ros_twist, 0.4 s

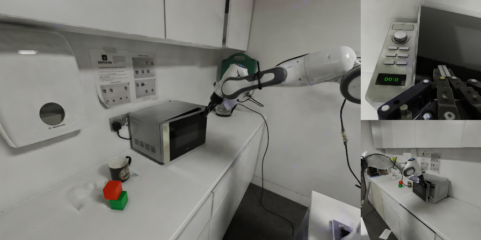R 762 -105 233, 52 1 -86, -7 100 -3, 0. Camera 301 697 549, 60 -72 -36, -77 -64 0

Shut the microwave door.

twist: {linear: {x: -0.001, y: 0.002, z: 0.000}, angular: {x: 0.00, y: -0.01, z: 0.02}}
gripper: {position: 0.000}
